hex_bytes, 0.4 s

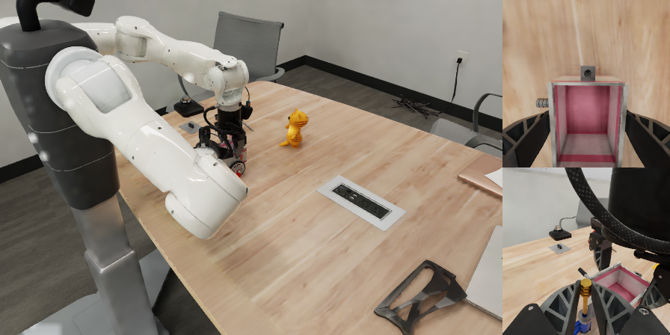R -125 626 977, -1 31 95, 100 0 1, 11. L -70 666 1026, 1 100 1, 58 0 -81, 70. Camera 752, 0 58 81, 100 0 0

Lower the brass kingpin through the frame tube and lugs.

7DC7FF7FF7FC7E17F8FFF800800800800800800A5B
